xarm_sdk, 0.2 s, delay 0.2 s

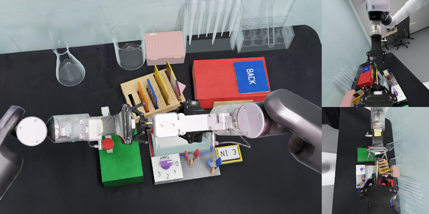R 440 -17 259, 33 54 -78, 91 3 40, 21. L 454 45 229, 15 -95 -28, -92 -2 -40, 4. Camera 96 35 1084, 42 -2 -91, -4 -100 0
right.set_servo_cartesian([440.3, -16.6, 258.6, 152.6, -28.9, 105.7])
right.set_gripper_position(257)
left.set_servo_cartesian([453.6, 45.1, 228.7, -125.7, -60.8, -139.2])
left.set_gripper_position(49)

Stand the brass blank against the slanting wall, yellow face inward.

right.set_servo_cartesian([443.1, -17.4, 259.4, 152.7, -28.3, 105.5])
right.set_gripper_position(268)
left.set_servo_cartesian([454.0, 45.1, 228.6, -124.8, -60.1, -140.1])
left.set_gripper_position(0)
